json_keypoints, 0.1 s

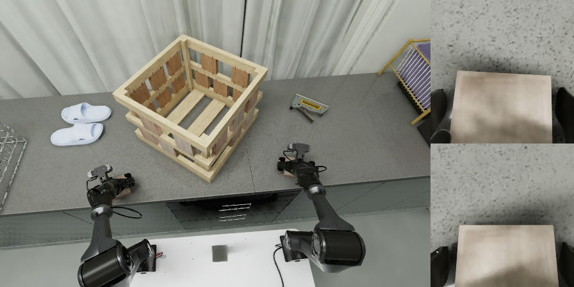R 299 -338 17, 59 -15 -80, -24 -97 0, 90. L 270 394 17, 53 19 -82, 35 -94 1, 90. Camera -88 1 882, 51 -2 -86, -7 -100 -2
{"right": {"points": [228.4, -320.8, 112.8, 312.2, -285.1, 17.2, 285.6, -391.8, 17.3]}, "left": {"points": [206.2, 371.0, 115.8, 289.4, 342.7, 17.4, 251.2, 445.5, 16.6]}}

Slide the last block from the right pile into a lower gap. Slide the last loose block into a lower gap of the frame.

{"right": {"points": [226.4, -320.4, 110.9, 310.6, -285.1, 15.6, 283.6, -391.6, 15.6]}, "left": {"points": [205.2, 370.4, 115.8, 288.6, 341.9, 17.7, 250.8, 444.9, 16.9]}}
